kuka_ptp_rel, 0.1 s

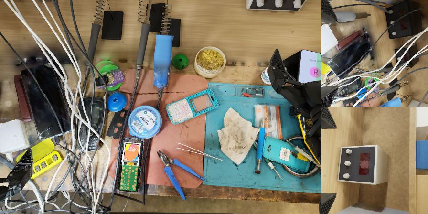R joints 22 -8 -3 -137 -9 36 3, 480 -219 119, 95 14 -27, 14 -99 0, 108. L joints 56 8 47 -161 23 48 -34, 262 341 119, 78 -18 -60, -25 -97 -3, 108. Camera 156 51 752, 27 1 -96, 5 -100 0

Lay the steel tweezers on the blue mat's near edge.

R: PTP_REL {A1 1.28, A2 -1.62, A3 -0.17, A4 -1.65, A5 -0.19, A6 1.11, A7 1.93}
R: GRIP(102.3)
